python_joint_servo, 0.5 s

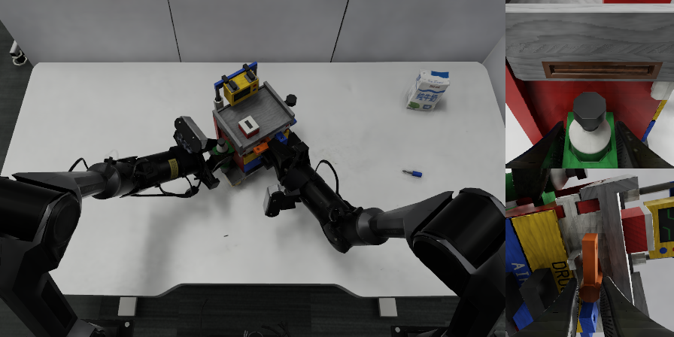R joints 42 111 -37 7 -62 -84, 364 -19 137, 81 57 -16, 24 -7 97, 15. L joints -14 108 -44 59 -41 -24, 379 87 96, 50 -71 -50, -82 -58 -1, 32. Camera -14 16 840, 43 1 -90, 2 -100 0
right.servo_j([0.726, 1.944, -0.644, 0.128, -1.089, -1.471])
right.gripper.move(0.015)
left.servo_j([-0.242, 1.883, -0.773, 1.037, -0.722, -0.427])
left.gripper.move(0.032)

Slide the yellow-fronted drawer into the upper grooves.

right.servo_j([0.721, 1.934, -0.650, 0.113, -1.055, -1.047])
right.gripper.move(0.010)
left.gripper.move(0.000)
